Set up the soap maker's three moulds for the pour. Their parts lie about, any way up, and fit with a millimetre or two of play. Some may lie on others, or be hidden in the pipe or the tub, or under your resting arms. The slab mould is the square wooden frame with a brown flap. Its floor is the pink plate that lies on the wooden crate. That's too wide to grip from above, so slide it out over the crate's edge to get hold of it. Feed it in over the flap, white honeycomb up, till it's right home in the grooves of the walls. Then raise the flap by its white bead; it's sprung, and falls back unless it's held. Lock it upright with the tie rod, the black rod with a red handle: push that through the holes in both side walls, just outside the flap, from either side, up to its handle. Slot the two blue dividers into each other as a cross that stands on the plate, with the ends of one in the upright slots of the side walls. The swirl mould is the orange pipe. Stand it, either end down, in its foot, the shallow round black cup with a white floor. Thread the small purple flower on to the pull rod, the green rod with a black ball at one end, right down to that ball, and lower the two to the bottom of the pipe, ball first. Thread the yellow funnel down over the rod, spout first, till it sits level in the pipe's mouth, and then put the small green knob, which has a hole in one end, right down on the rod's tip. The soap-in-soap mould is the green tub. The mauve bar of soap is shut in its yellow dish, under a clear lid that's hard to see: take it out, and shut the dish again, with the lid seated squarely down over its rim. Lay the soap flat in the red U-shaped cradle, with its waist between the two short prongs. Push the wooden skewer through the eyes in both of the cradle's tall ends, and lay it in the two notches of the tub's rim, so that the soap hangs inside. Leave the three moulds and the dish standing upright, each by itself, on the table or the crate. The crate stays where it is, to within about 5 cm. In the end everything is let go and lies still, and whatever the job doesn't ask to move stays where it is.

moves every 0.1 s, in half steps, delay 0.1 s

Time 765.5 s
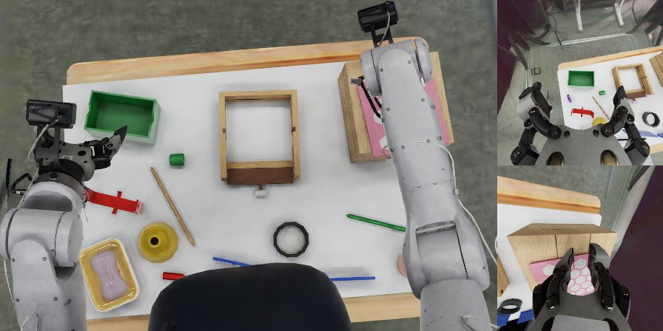C580 R582805350525592530593469519026e582745255 L440765315505559580600500493121e441759192

R505502484
R505502484
R505502484
R505502484
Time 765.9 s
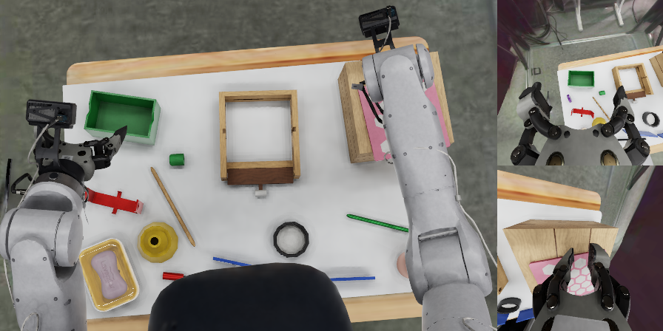C580 R582805348525592530593469519026e583747252 L440765315505559580600500493121e441759192

R505502486
R505502486
R505502484
R505502484
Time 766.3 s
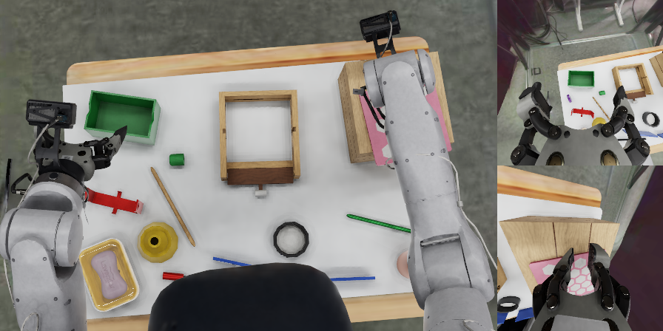C580 R583805346525592530593469519026e585748251 L440765315505559580600500493121e441759192

R505502484
R505502484
R505502486
R507502484
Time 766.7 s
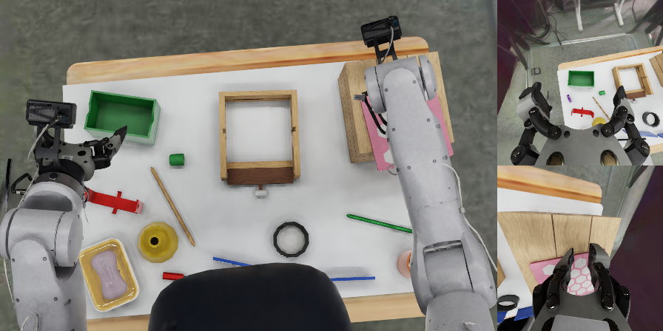C580 R583805343524592530593469519026e586749248 L440765315505559580600500493121e441759192

R507502482e519500491
R505502484e518500493
R507502490
R502502496
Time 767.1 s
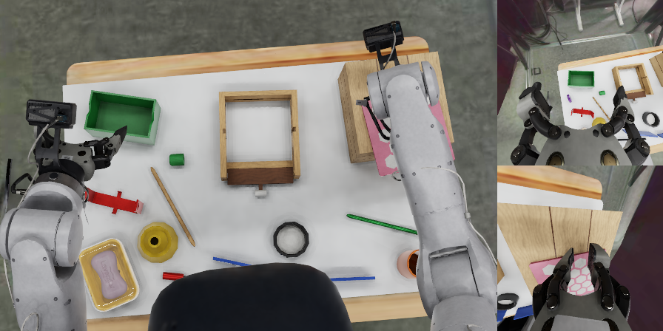C580 R584805341524592530593469518026e588750247 L440765315505559580600500493121e441759192

hold
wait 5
L510494505502502500500e496500504
L535476518506508496500e485500517
L570452532510518493500e468498536
